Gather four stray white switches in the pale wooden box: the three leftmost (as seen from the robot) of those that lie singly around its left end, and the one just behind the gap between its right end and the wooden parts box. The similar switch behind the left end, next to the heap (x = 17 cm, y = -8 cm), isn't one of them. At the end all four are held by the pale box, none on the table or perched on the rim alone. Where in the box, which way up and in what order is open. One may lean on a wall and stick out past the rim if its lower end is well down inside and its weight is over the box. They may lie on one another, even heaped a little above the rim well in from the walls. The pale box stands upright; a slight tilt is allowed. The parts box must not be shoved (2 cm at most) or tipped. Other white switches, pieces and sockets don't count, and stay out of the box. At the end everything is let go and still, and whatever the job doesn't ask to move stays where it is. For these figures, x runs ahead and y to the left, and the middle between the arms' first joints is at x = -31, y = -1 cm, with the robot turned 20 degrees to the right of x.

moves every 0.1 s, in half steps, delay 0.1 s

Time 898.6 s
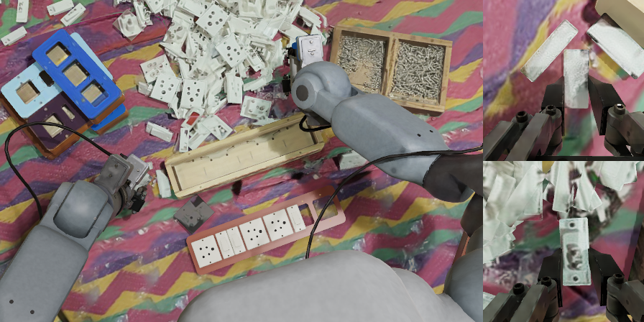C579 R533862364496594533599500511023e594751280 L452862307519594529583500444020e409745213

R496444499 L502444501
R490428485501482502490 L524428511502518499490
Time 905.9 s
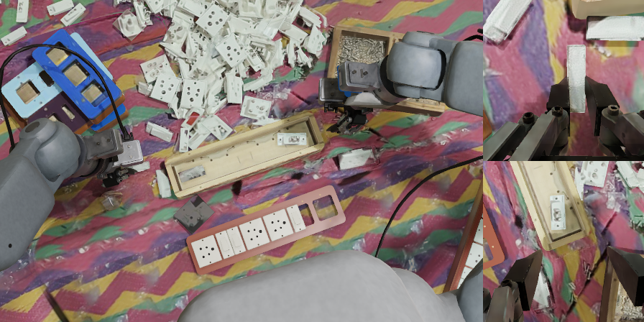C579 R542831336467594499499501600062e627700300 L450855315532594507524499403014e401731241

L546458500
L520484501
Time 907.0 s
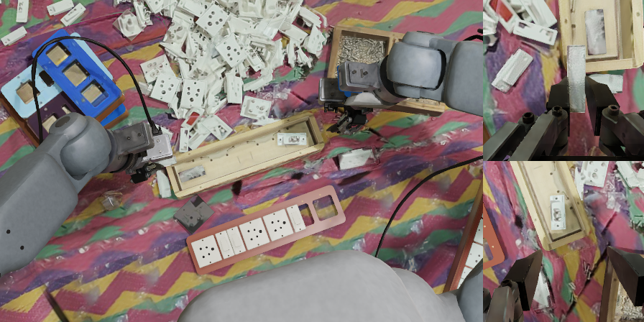C579 R542831336467594499499501600062e627700300 L467849316532594509527500404014e402733242

L572500503501498498490
L571500505501496498490
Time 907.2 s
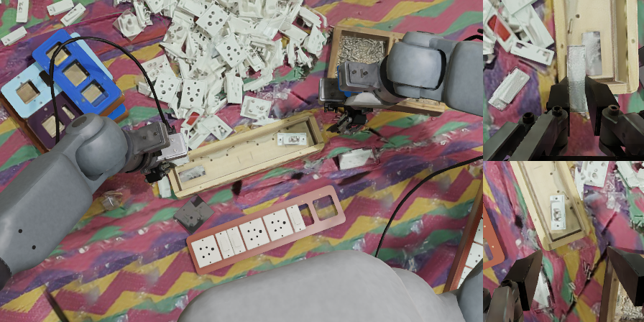C579 R542831336467594499499501600062e627700300 L473849317532594510528500404014e405735243

L568500502
L570498503501496498490
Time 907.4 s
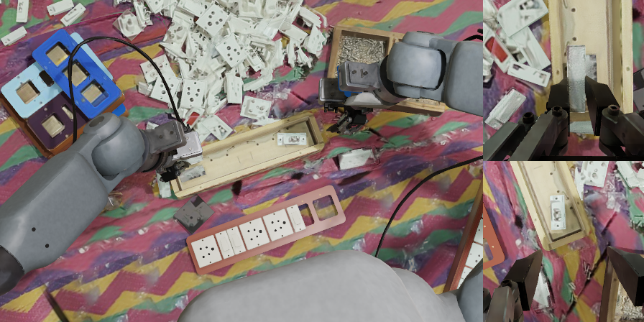C579 R542831336467594499499501600062e627700300 L480849317532594510529500404014e408737244

L570498503
L558510499499496498490
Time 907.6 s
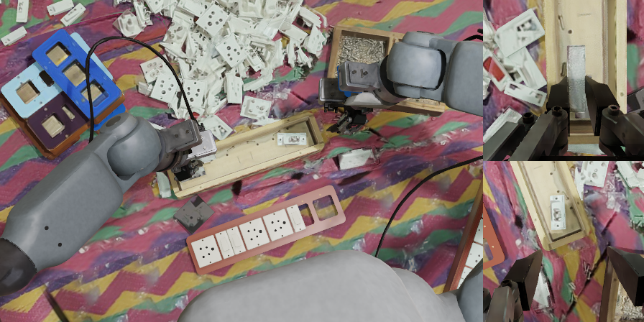C579 R542831336467594499499501600062e627700300 L487849317532594511531500405014e411739246

L545520502
L520542501
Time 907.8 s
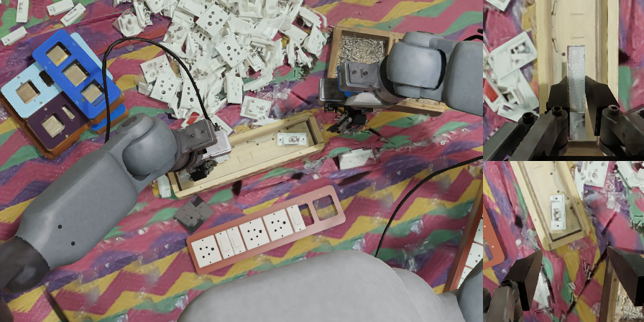C579 R542831336467594499499501600062e627700300 L492850318533594511532500405014e414742247

L508558500
L497552495
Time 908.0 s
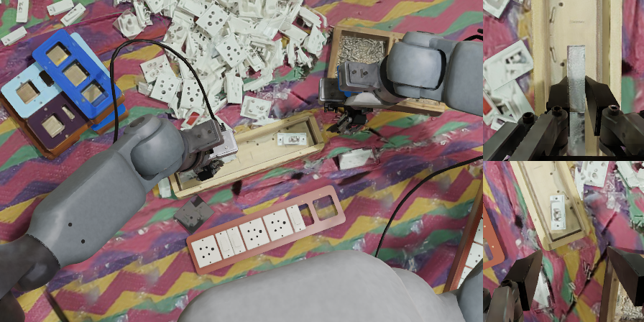C579 R542831336467594499499501600062e627700300 L493855318534594511532500405014e417743247

L497534495
L499516502501500502514
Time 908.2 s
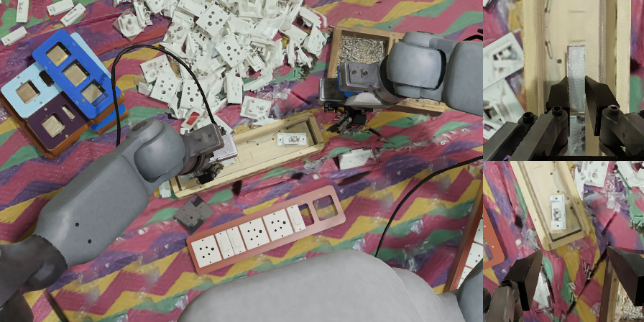C579 R542831336467594499499501600062e627700300 L492859318533594511532499405014e419745247

L502508501502500501509
L503472497500500500506
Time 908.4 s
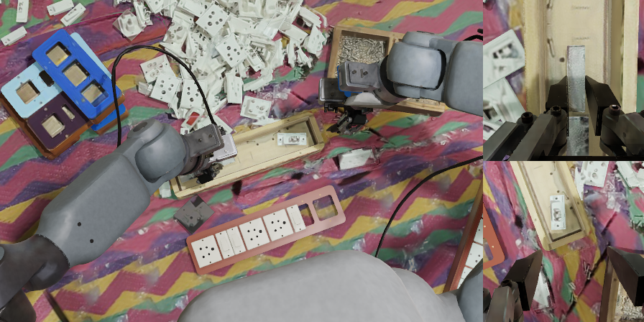C579 R542831336467594499499501600062e627700300 L493860318533594511533500405022e419745247

L502438499
L482436499501504498500
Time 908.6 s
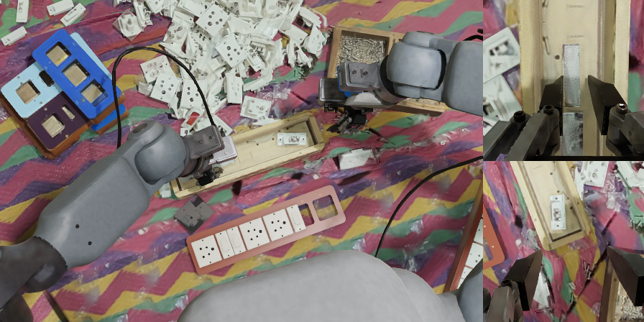C579 R542831336467594499499501600062e627700300 L492855317532594510533499406022e416743246

L459454491502508499500
L436484483502506501540
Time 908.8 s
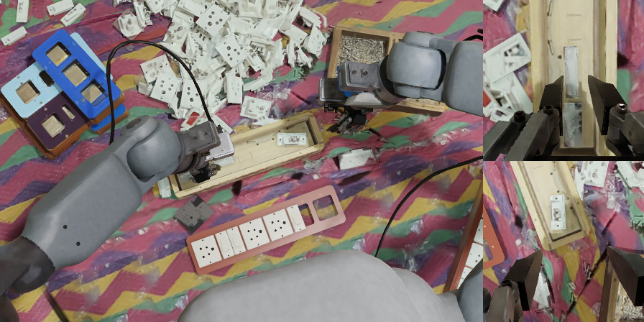C579 R542831336467594499499501600062e627700300 L487850316533594510531500405022e412740245

L439498479500508500540
L438506477500508500540
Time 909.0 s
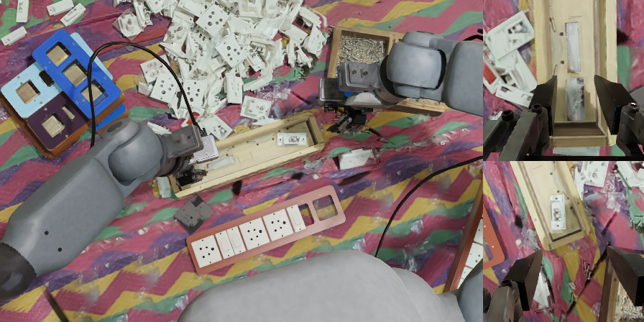C579 R542831336467594499499501600062e627700300 L483849314533594510529500404043e408738243

L435508480500508500524
L462506488499504502512
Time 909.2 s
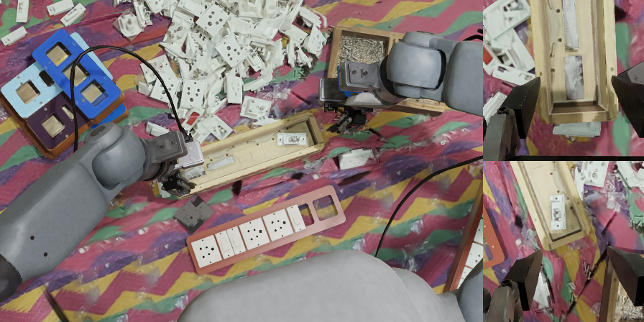C579 R542831336467594499499501600062e627700300 L475850311534594509526499403073e404736241

L465506492501502502500
L464504488500506500500
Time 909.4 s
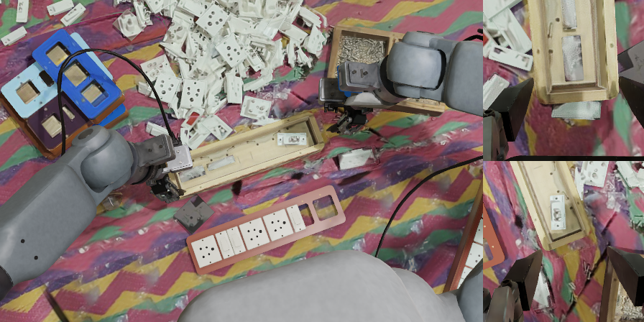C579 R542831336467594499499501600062e627700300 L472850311534594509525500403076e403734239

L454508485
L475504493e495500486
